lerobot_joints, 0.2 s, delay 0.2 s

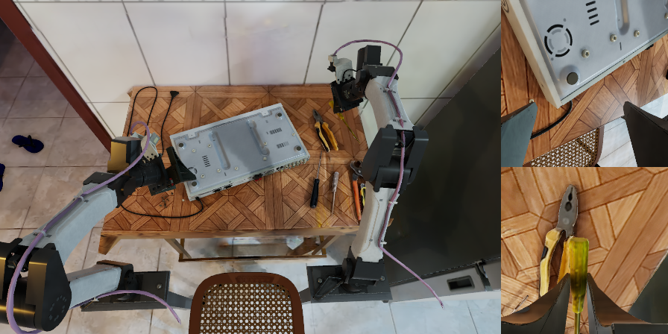R joints -7 131 122 -53 -16 -27, 532 -340 108, 49 21 -85, 42 -91 1, 16. L joints -10 74 40 -17 26 -31, 281 168 99, 49 -53 -69, 2 -78 62, 87. Camera -85 -13 856, 47 -3 -88, -3 -100 1
{"right_j1.pos": -6.7, "right_j2.pos": 131.5, "right_j3.pos": 122.4, "right_j4.pos": -52.7, "right_j5.pos": -15.6, "right_j6.pos": -27.3, "right_grip.pos": 19, "left_j1.pos": -10.0, "left_j2.pos": 73.8, "left_j3.pos": 40.4, "left_j4.pos": -16.6, "left_j5.pos": 26.0, "left_j6.pos": -31.4, "left_grip.pos": 100}

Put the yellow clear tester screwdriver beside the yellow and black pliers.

{"right_j1.pos": -9.9, "right_j2.pos": 144.4, "right_j3.pos": 134.0, "right_j4.pos": -51.9, "right_j5.pos": -11.2, "right_j6.pos": -19.6, "right_grip.pos": 1, "left_j1.pos": -10.0, "left_j2.pos": 73.8, "left_j3.pos": 40.4, "left_j4.pos": -16.6, "left_j5.pos": 26.0, "left_j6.pos": -31.4, "left_grip.pos": 100}
